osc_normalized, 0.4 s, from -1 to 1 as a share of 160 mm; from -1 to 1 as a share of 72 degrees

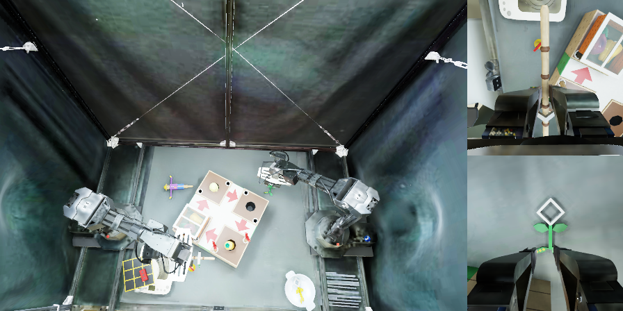R 206 -212 60, 2 2 -100, -25 -97 -2, 17. L -143 107 285, 1 -1 -100, 100 -2 1, 6. Camera -220 -21 1244, 43 -1 -90, 3 -100 3

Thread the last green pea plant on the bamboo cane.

[-0.001, 0.001, 0.004, -0.002, -0.001, 0.000, 0.41, 0.000, 0.000, 0.000, 0.000, 0.000, 0.000, 1.00]
